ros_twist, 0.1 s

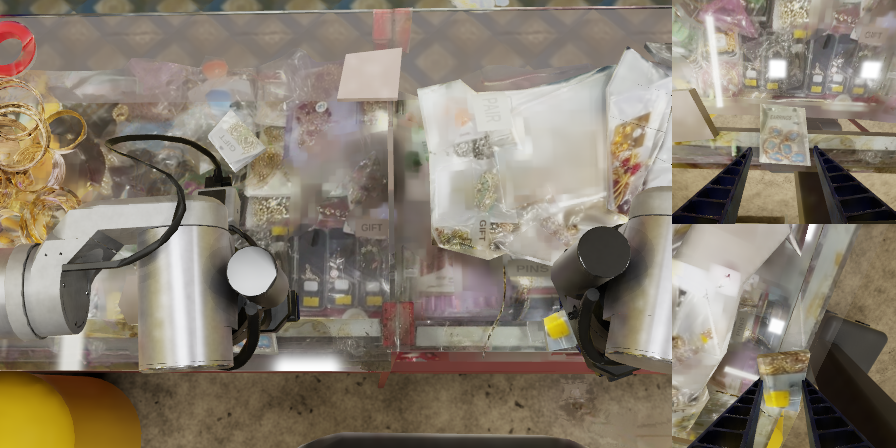R 253 -208 39, 4 -8 -100, -94 -33 -1, 39. L 263 134 37, 9 0 -100, 7 -100 1, 63. Camera 154 4 893, 24 4 -97, 0 -100 -4

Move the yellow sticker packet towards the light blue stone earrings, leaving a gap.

right_twist: {linear: {x: 0.019, y: 0.133, z: 0.056}, angular: {x: 0.02, y: 0.00, z: -0.34}}
right_gripper: {position: 0.024}
left_twist: {linear: {x: 0.000, y: 0.000, z: 0.000}, angular: {x: 0.00, y: 0.00, z: 0.00}}
left_gripper: {position: 0.063}
